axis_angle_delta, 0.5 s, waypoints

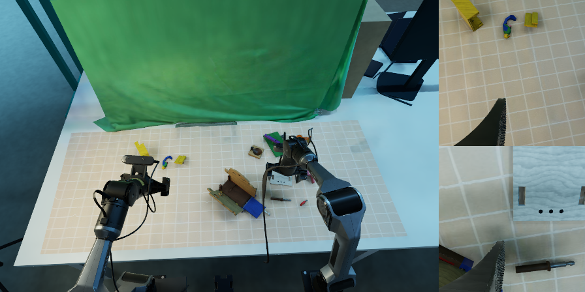R 372 -210 72, 0 0 -100, -16 -99 0, 99. L 279 257 252, 54 -7 -84, -14 -99 0, 97. Camera -112 33 1027, 56 0 -83, -2 -100 -2

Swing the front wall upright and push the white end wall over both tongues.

right position: 0.9 -0.2 -1.2; rotation: 0.45 -0.87 0.20 1.1; gripper: 10.0
left position: -0.1 0.0 0.0; rotation: -0.40 0.39 -0.83 0.3; gripper: 9.7
